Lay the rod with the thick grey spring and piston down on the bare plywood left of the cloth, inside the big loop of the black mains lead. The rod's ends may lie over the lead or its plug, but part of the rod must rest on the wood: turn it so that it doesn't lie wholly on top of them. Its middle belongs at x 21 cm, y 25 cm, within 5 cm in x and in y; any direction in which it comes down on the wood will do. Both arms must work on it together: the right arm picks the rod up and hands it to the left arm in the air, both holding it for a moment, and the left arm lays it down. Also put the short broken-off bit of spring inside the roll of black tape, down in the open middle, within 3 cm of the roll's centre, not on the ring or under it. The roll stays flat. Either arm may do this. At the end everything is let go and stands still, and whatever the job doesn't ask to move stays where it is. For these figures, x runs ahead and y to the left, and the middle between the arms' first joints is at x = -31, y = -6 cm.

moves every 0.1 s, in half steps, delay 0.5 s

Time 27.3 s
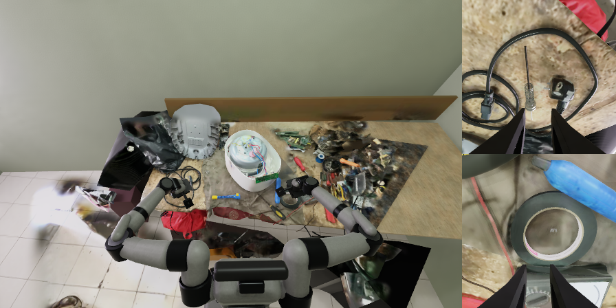C551 R589759388505600502470500596020e614677305 L436758392485596524415500447022e414678302

hold
hold
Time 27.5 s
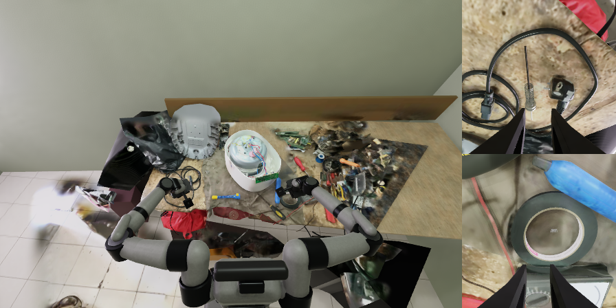C551 R589759387505600502470500596020e614677305 L436758392485596524415500447022e414678302

hold
hold
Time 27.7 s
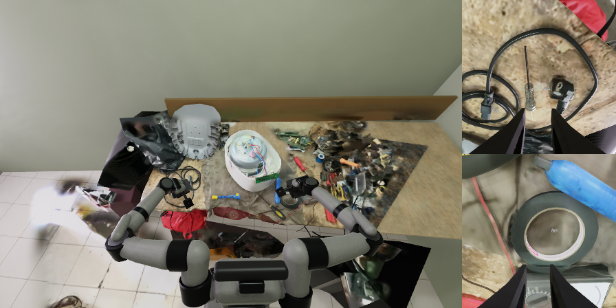C551 R589759387505600502471500596020e614677305 L436758392485596524415500447022e414678302

hold
hold
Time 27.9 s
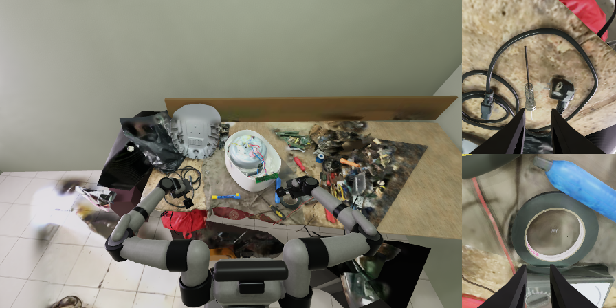C551 R589759387505600502471500596020e614677305 L436758392485596524415500447023e414678302

done
